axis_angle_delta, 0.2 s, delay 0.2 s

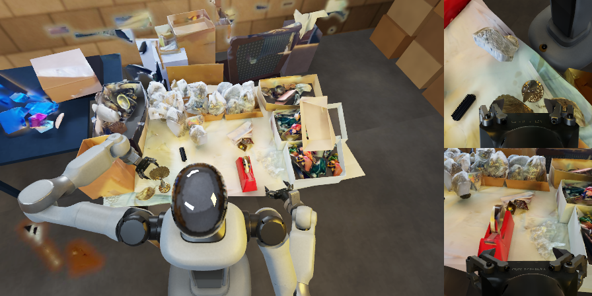R 302 -345 180, 78 21 -58, 27 -96 2, 102. L 368 289 173, -1 -37 -93, -80 56 -21, 74. Camera -199 -39 1368, 52 -3 -86, -2 -100 2

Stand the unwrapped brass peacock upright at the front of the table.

left position: 1.4 -1.0 -0.7; rotation: 0.42 0.04 -0.91 24.1; gripper: 6.5
